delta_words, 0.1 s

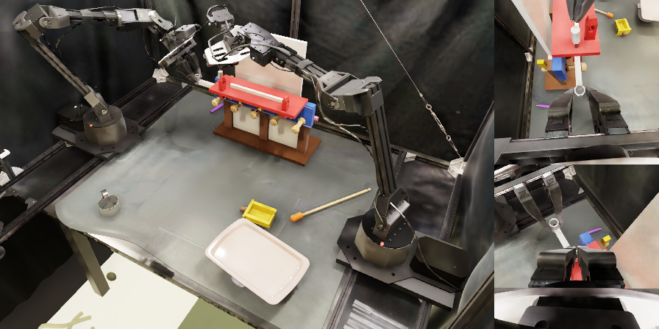R -77 569 1056, -36 71 61, 86 -1 52, 0. L -160 637 1104, 62 72 -33, -48 1 -88, 19. Camera 855, 0 68 74, 100 0 0

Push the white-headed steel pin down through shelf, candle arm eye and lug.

R left 1 down 4 tipaway 0 L right 0 close 19
